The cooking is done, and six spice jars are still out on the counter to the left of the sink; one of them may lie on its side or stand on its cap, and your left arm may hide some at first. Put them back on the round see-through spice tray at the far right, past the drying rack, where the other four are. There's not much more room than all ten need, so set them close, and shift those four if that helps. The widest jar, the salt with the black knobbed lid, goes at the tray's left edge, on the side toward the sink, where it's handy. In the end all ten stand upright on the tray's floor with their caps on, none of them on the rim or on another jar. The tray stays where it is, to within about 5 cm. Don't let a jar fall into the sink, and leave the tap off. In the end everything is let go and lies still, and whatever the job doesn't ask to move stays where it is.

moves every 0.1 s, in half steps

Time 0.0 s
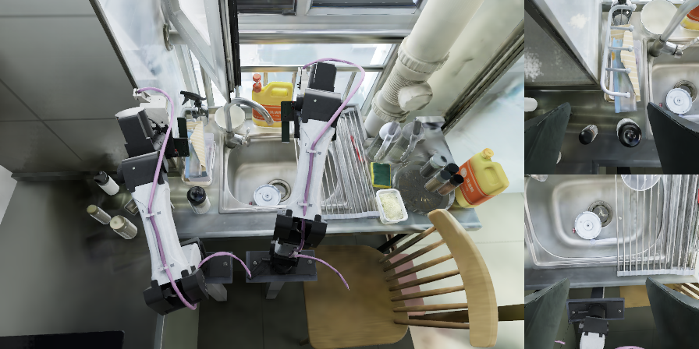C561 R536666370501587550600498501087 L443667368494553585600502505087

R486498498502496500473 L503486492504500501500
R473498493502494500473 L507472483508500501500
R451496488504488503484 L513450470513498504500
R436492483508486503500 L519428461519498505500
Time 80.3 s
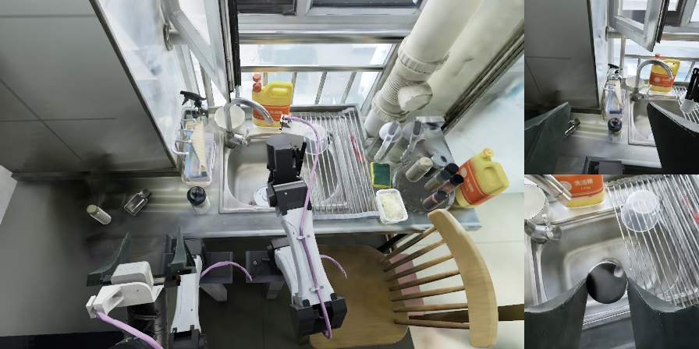C561 R527681367519546587598501478043 L459627292486481597599500514087

R570522506494510497490
R570518508494508497490
R574520506494510499490
R572520508494508499490
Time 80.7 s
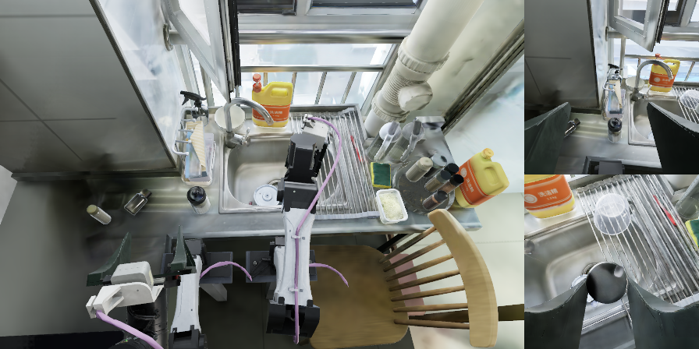C561 R542680367530546584594501466043 L459627292486481597599500514087

R569516510494508499490
R572514508496508501490
R572508508498508500490
R575502511500510500490
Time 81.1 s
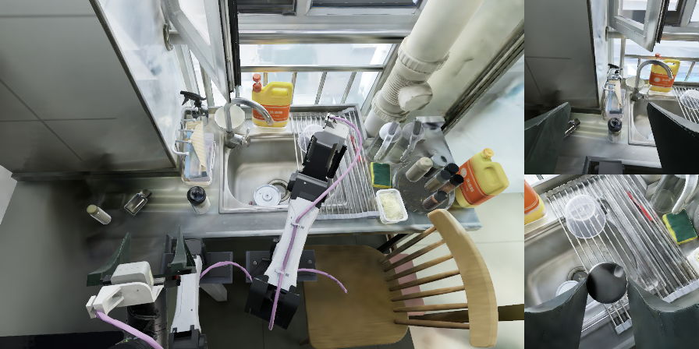C561 R555683367540549578589500455043 L459627292486481597599500514087

R575496511500510500490
R578490509500510498490
R580482509505512497490
R583476510505512497490
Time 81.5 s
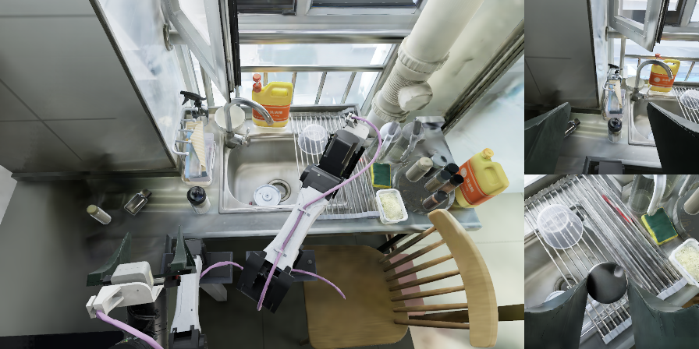C561 R569684367548550572583500445043 L459627292486481597599500514087

R582480510505512497490
R583482510505514497490
R586482508505514497490
R586480508502514498490
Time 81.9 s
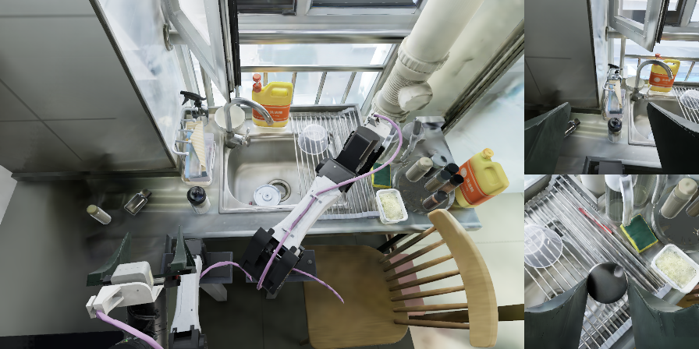C561 R583683368556550566576500436043 L459627292486481597599500514087

R588482507502516498490
R590482505505516497490
R591482503505516497490
R591486499503518496490
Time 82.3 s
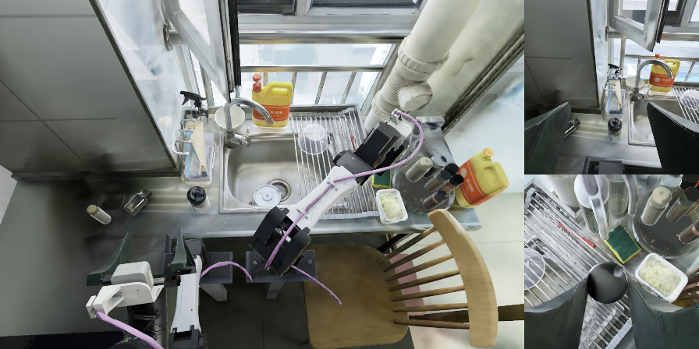C561 R596683369562550560570500428043 L459627292486481597599500514087

R593486502503520496490
R594488498503520496490
R599490492505524497490
R601492491505526497490
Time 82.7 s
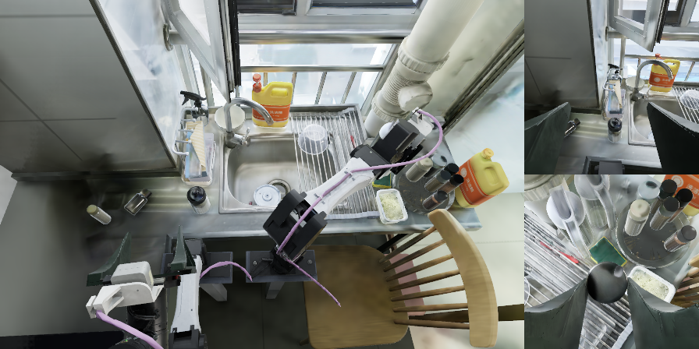C561 R610683369568550553562500422043 L459627292486481597599500514087

R599492490503526496490
R599496488503526496490
R602496485503526496490
R602498483503526496490
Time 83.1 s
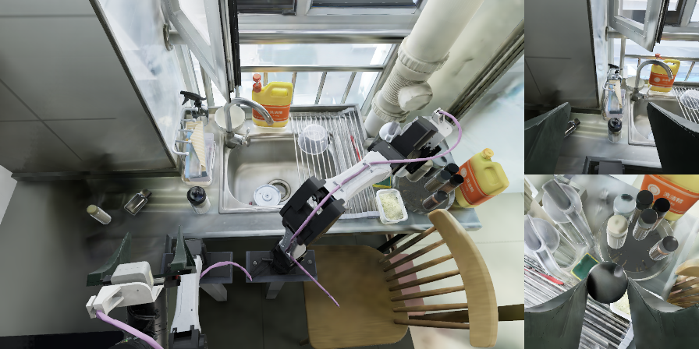C561 R624684369574550545552499415043 L459627292486481597599500514087

R602500483503526496490
R600500482505526497490
R594502481505526497490
R572498482503520496490
